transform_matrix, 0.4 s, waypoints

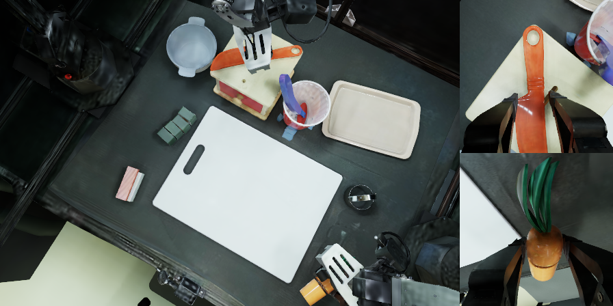R -154 -244 56, -22 8 -97, -40 -92 2, 37. L 196 106 134, 27 -30 -92, -79 -61 -3, 34. Camera -106 11 705, 14 8 -99, 49 -87 0
right matrix: 0.890 -0.402 -0.216 -0.154 -0.395 -0.915 0.078 -0.244 -0.229 0.016 -0.973 0.056; gripper: 0.037
left matrix: 0.551 -0.790 0.268 0.196 -0.733 -0.612 -0.296 0.106 0.398 -0.033 -0.917 0.134; gripper: 0.034

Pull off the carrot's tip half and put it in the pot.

right matrix: 0.885 -0.410 -0.222 -0.131 -0.398 -0.912 0.097 -0.211 -0.242 0.002 -0.970 0.091; gripper: 0.000
left matrix: 0.385 -0.908 0.163 0.144 -0.858 -0.417 -0.301 0.123 0.341 -0.024 -0.940 0.161
